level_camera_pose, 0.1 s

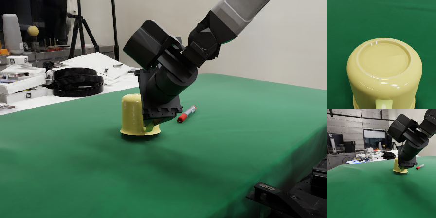R -30 207 611, -34 51 79, 93 6 36, 13. Camera 260, 0 27 96, 100 0 0
R492552403466551579593506536013

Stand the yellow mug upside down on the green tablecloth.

R494549403464540584591498541000
